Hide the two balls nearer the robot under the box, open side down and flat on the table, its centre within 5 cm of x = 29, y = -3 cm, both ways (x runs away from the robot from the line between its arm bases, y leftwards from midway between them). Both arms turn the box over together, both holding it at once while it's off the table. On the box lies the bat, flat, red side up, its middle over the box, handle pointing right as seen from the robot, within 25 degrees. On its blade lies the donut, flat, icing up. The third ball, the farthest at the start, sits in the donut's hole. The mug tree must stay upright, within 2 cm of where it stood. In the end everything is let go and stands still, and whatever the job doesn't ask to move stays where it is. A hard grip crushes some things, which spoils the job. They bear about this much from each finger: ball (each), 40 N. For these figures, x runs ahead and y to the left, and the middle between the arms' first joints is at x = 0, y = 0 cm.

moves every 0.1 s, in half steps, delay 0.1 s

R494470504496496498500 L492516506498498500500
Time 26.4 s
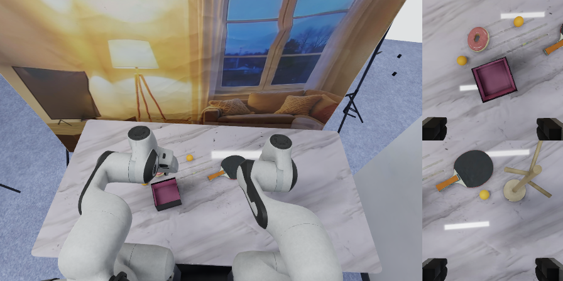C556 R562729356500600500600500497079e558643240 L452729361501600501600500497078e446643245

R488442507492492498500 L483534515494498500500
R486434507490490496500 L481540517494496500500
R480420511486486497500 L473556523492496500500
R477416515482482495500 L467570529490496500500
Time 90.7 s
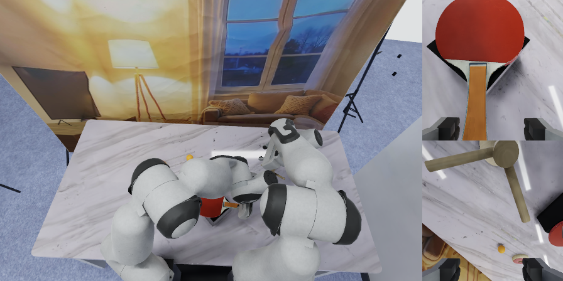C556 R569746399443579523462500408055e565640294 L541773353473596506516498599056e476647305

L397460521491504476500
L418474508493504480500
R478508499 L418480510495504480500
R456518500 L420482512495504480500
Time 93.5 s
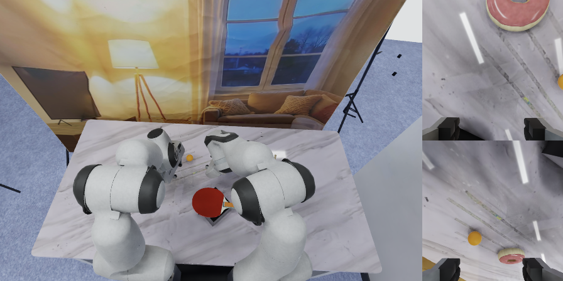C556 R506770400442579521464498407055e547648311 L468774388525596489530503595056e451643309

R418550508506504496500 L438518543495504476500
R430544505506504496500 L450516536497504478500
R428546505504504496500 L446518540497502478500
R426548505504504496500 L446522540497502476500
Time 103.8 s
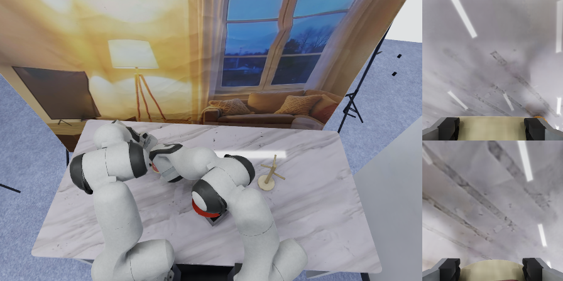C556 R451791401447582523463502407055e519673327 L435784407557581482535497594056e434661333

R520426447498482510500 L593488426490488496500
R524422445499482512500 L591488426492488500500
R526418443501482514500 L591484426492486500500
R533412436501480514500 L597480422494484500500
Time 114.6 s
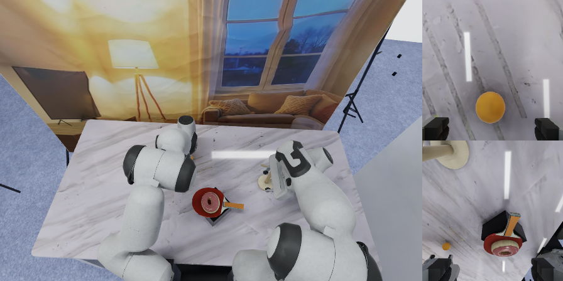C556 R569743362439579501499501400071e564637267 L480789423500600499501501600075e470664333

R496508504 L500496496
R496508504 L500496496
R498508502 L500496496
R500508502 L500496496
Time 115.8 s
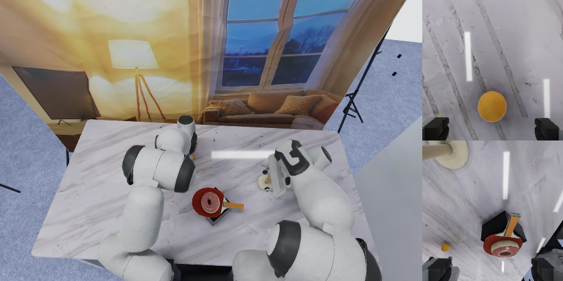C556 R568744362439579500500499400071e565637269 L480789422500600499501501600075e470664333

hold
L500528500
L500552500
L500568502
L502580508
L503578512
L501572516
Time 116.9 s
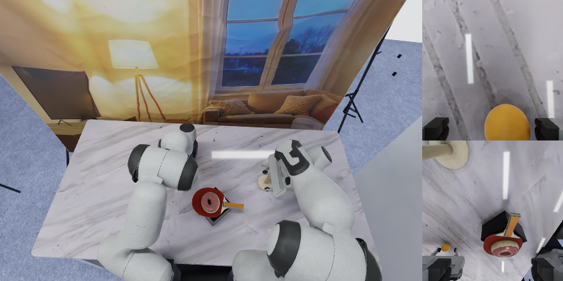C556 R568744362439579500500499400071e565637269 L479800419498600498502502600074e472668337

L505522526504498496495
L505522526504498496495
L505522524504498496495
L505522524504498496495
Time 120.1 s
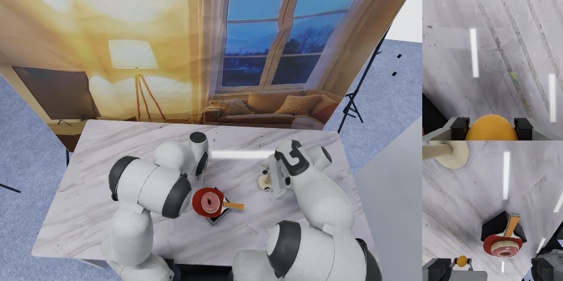C556 R568744362439579500500500400071e564637268 L497778390501600498502502600039e468647311

L517466425504496504500
L520464417504496504500
L513470433
L517468429
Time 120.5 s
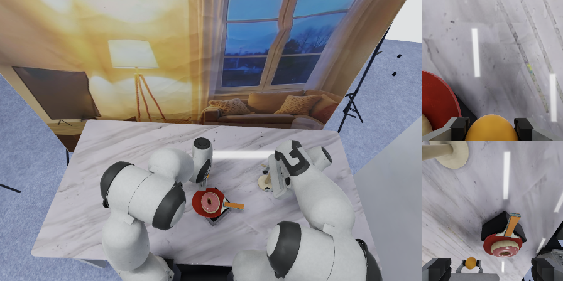C556 R568744362439579500500500400071e564637268 L501775380501600498502502600039e466644304

L519466425
L524464417
L517470433
L519468429
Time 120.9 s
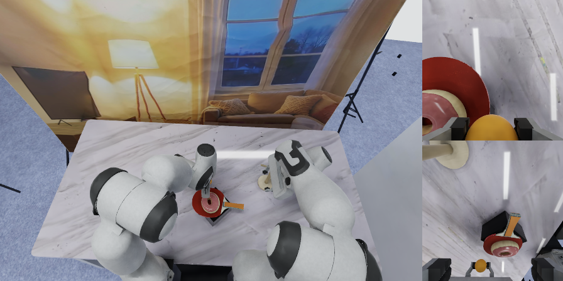C556 R568744362439579500500500400071e564637268 L506770369501600499502501600039e461640297

L515468431
L515470431
L515470435
L508476448
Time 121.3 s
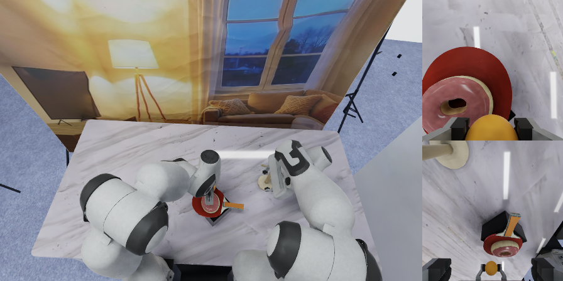C556 R568744362439579500500500400071e564637268 L509767362502600500502500600039e458639292

L504478458
L500482464500496506500
L501484468500496506500
L501486470500498506500
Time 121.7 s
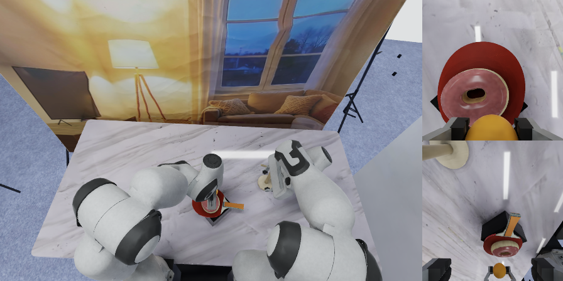C556 R568744362439579500500500400071e564637268 L512765356502600499502501600039e455638288

L501486472500498506500
L499486472502496506500
L499486474502496506500
L497488476502496506500
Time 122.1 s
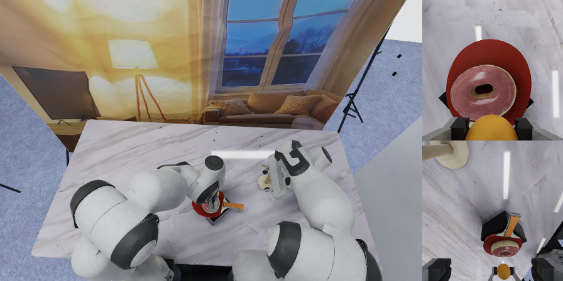C556 R568744362439579500500500400071e564637268 L513764353502600499502501600039e454638286

L495490480502496506500
L493490486502496506500
L491492488502496506500
L492492490500496506500
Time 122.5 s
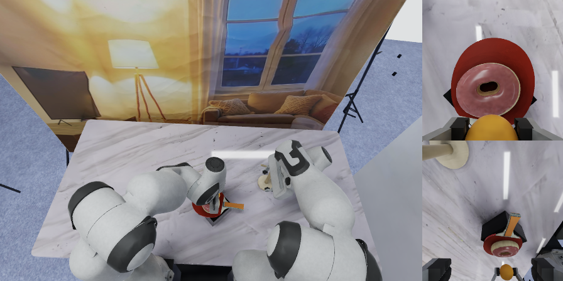C556 R568744362439579500500500400071e564637268 L514763352502600499502501600039e453637285

L492494490500498506500
L492494490502498506500
L494494492
L494494494
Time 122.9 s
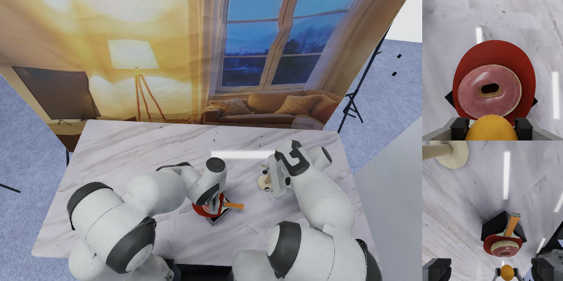C556 R568744362439579500500500400071e564637268 L513763351500600500502500600039e452637284

L496496496
hold
hold
L498502504
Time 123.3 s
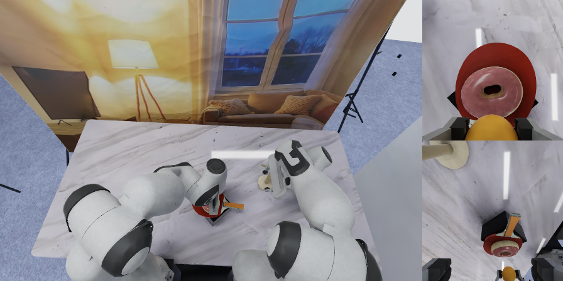C556 R568744362439579500500500400071e564637268 L513762350500600500501500600039e451637283

L500504504
L500502504
L502502502
L502502502
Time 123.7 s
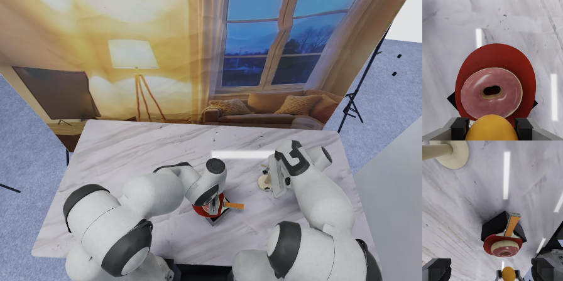C556 R568744362439579500500500400071e564637268 L512762350499600500501500600039e452637284

L502502502
L502502502
L502502502
L502502502
L502502502
L502502502
L500502502
L500502502
L500502502
L486526503
L472548501
L466562501
L466568501
L474558503
L482548507
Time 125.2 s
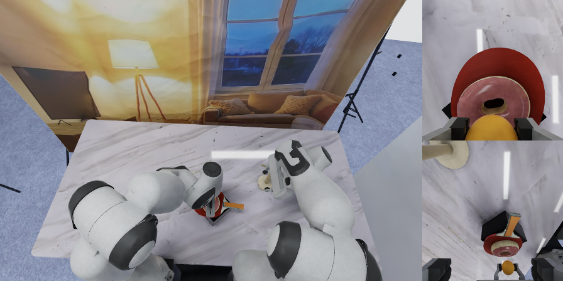C556 R568744362439579500500500400071e564637268 L509769350499600500499500600039e454638286

L490538508
L494534508
L494526506
L494518506
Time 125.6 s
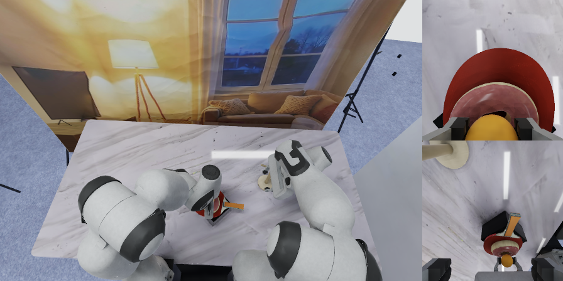C556 R568744362439579500500500400071e564637268 L508774350498600500500500600039e457638290

L496512506
L496508506
L496506506500502496517
L496506504500500496517
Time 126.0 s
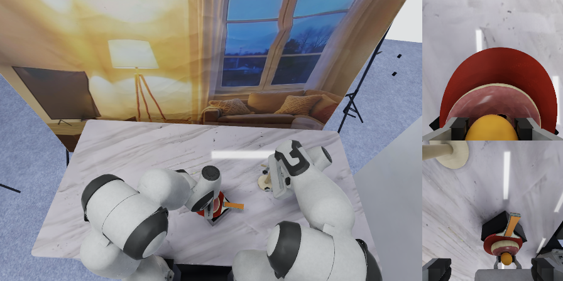C556 R568744362439579500500500400071e564637268 L507775350498600500501500600042e459639291

L498506502498498498511
L500504498
L504502496
L504500496
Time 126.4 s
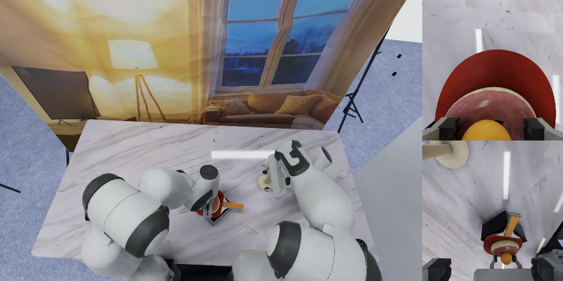C556 R568744362439579500500500400071e564637268 L506776351499600500500500600055e459639292

L504498498
hold
L500468502
L498438502
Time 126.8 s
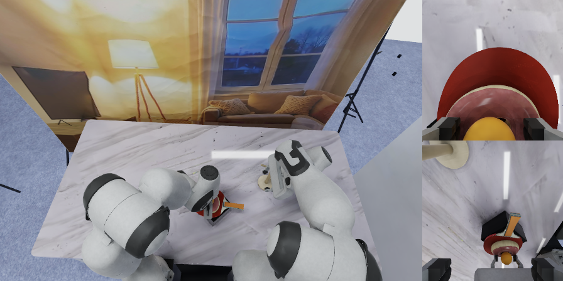C556 R568744362439579500500500400071e564637268 L507776350499600500500500600055e459639291

L480404507
L462374512
L431364519
L403368524
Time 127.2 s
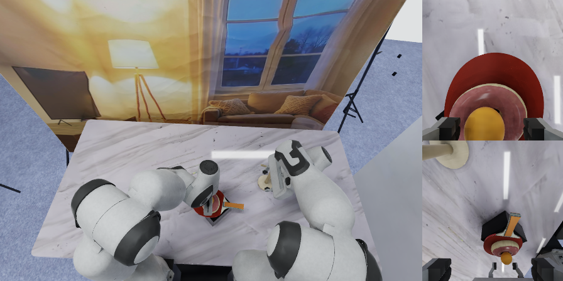C556 R568744362439579500500500400071e564637268 L505765353500600498499502600055e451638284

L385378527
L377390525
L393408519
L408424512
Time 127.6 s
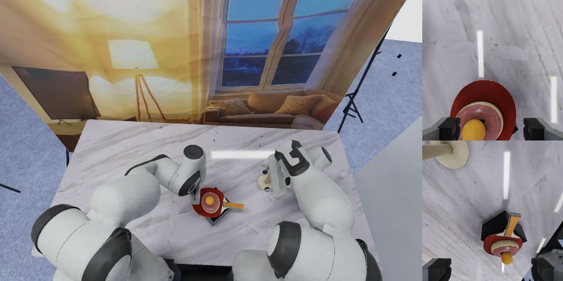C556 R568744362439579500500500400071e564637268 L490750359501600499499501600055e439638272

L440448503
L464468498
L480480493502504506500
L484488493500504506500
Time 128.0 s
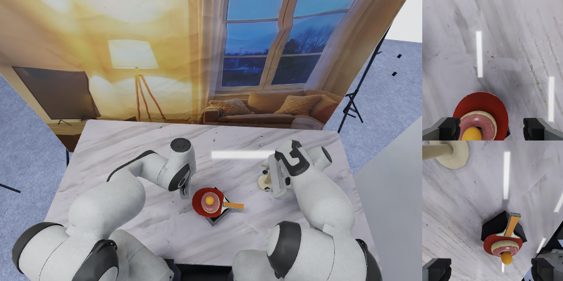C556 R568744362439579500500500400071e564637268 L484745360502600500499500600055e435639266

L484488493500504506500
L486488493
L488488495
L492488494
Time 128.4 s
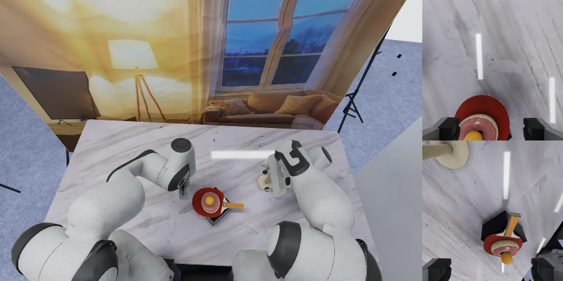C556 R568744362439579500500500400071e564637268 L483745359500600499501501600055e434639266

L498490496
L502494496
L504500498
L504504498
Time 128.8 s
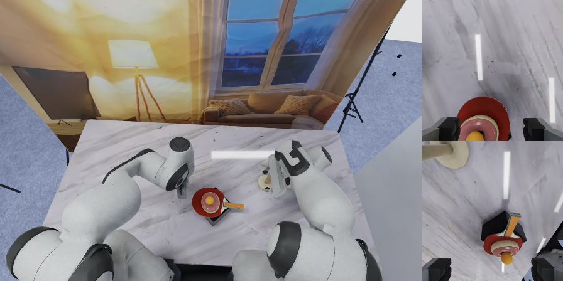C556 R568744362439579500500500400071e564637268 L482743359500600500502500600055e432639264

L502506498
L500506498
L500506500
L500506500
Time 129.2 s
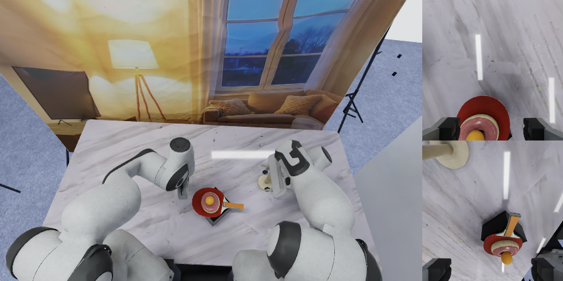C556 R568744362439579500500500400071e564637268 L482743359500600500501500600055e432639264

L500504502
hold
hold
hold
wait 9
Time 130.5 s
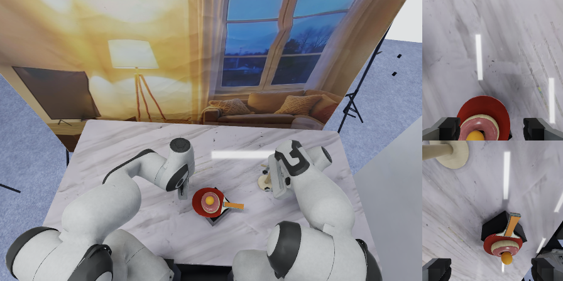C556 R568744362439579500500500400071e564637268 L482743359500600500501500600055e432639264

hold
hold
hold
hold
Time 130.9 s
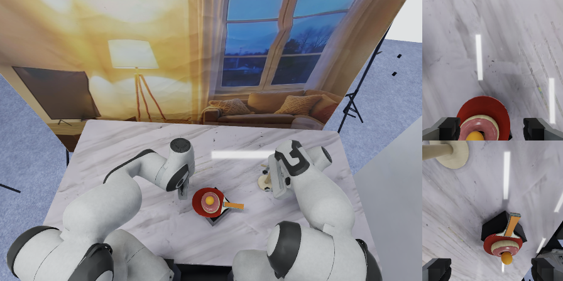C556 R568744362439579500500500400071e564637268 L482744359500600500501500600055e432639264

hold
hold
hold
hold
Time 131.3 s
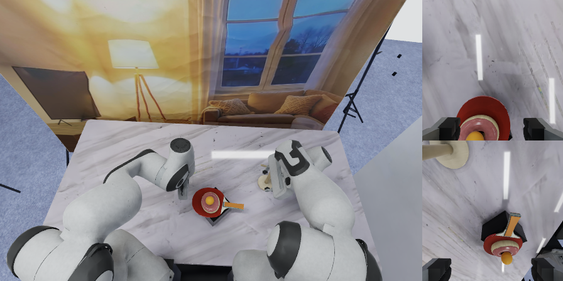C556 R568744362439579500500500400071e564637268 L482744359500600500501500600055e432639264

done
